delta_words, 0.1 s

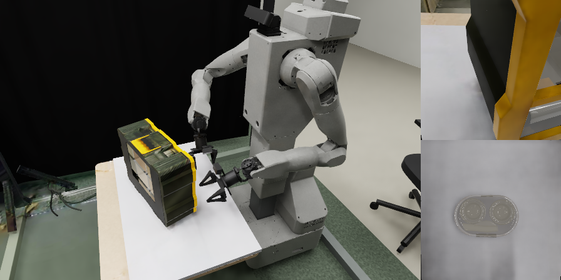R -28 885 1073, 15 90 -42, -94 1 -33, 89. L -20 833 835, -89 35 -30, -34 -3 94, 89. Camera 969, 0 56 83, 100 0 0

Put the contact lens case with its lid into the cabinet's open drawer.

R down 4 near 3 tipaway 0 L down 1 away 2 close 1
